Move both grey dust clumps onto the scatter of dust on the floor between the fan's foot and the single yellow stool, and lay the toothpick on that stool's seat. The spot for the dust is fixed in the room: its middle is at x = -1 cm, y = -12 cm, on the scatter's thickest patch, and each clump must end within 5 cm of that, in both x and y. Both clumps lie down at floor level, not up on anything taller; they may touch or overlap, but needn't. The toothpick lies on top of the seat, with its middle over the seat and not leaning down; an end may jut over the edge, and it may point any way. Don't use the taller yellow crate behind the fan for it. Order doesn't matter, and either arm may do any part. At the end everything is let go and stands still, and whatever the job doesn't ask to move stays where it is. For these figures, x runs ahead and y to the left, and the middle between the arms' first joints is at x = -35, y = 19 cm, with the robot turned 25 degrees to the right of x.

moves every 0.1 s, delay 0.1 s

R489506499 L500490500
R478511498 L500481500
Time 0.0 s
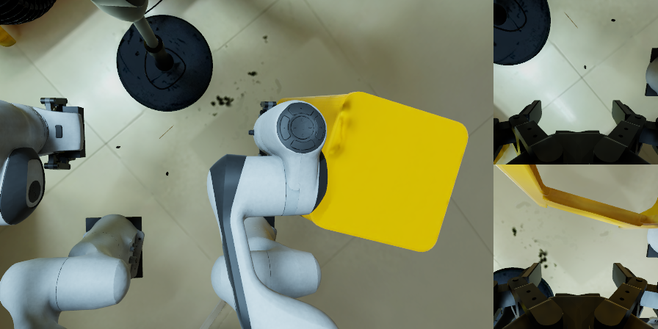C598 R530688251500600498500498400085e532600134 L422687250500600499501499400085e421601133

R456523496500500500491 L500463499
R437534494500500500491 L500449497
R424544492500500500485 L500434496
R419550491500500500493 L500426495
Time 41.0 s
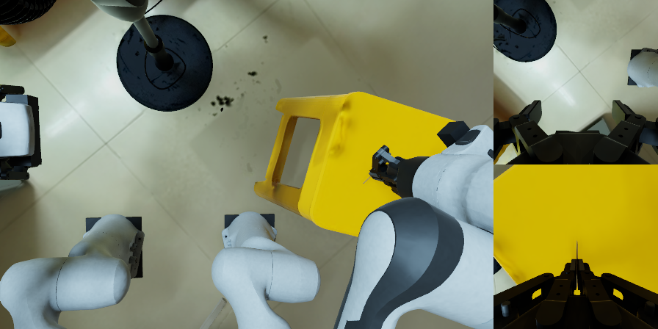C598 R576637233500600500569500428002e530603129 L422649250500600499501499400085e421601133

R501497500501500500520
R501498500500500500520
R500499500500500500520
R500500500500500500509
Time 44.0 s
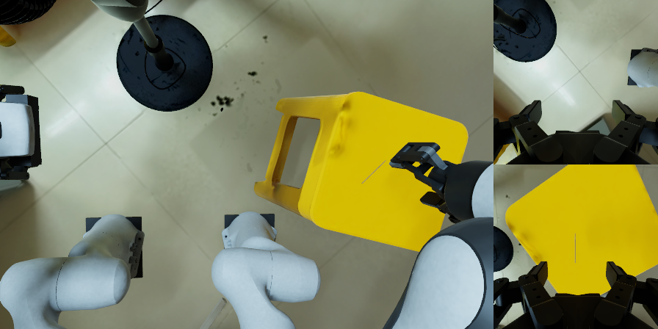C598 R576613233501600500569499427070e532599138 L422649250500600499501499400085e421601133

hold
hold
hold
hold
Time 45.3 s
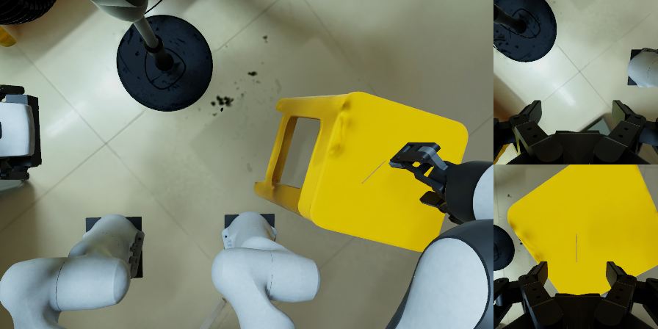C598 R576613234500600500569500428070e532599138 L422649250500600499501499400085e421601133

done
